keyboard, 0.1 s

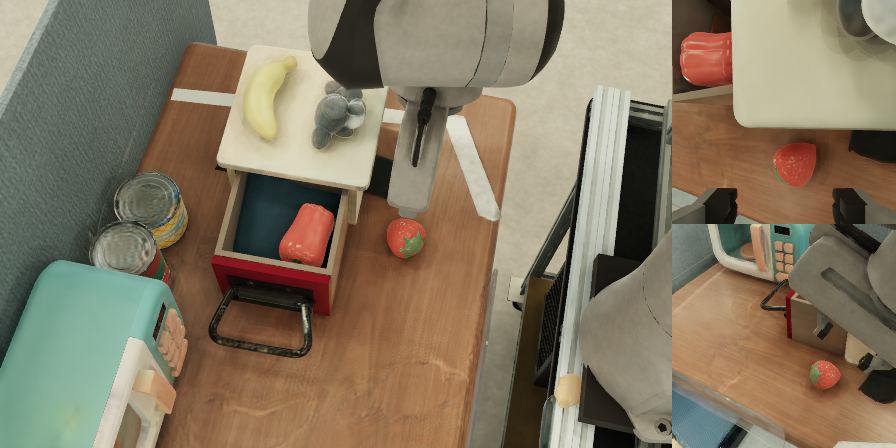R 76 707 395, -10 89 -44, 20 45 87, 52. Camera 796, 0 89 45, 100 0 0

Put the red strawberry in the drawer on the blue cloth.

> f6 s1 i3 z9
